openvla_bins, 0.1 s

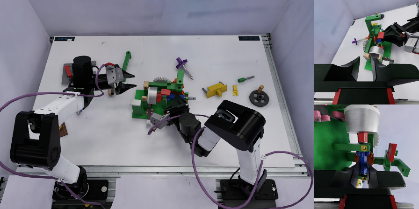R 79 -24 1001, -40 -70 59, 2 -65 -76, 21. L -91 -92 924, 95 -16 26, 20 96 -17, 34. Camera 955, -2 -48 -88

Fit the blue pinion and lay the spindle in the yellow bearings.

129 129 130 126 129 127 0 128 128 128 128 128 128 106
